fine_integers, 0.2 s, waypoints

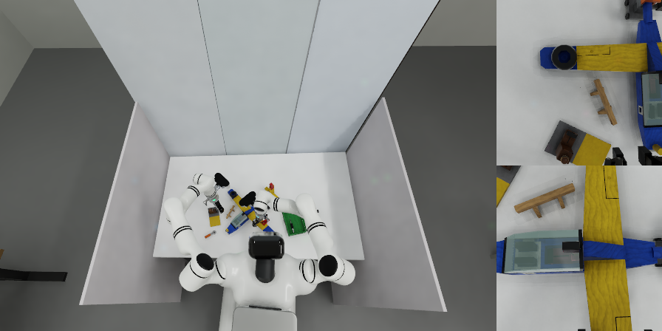R 298 3 98, 0 -1 -100, 63 -78 1, 61. L 351 223 142, -13 -12 -98, -74 -65 18, 23. Camera -90 41 1522, 46 2 -89, 0 -100 -2
29769,282,9787,29559,10391,-54,6070,35136,22282,14160,27069,-12305,-1076,2327

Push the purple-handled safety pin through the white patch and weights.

29883,457,9798,29368,10900,-53,6200,35138,22294,14158,27073,-12309,-1078,2396
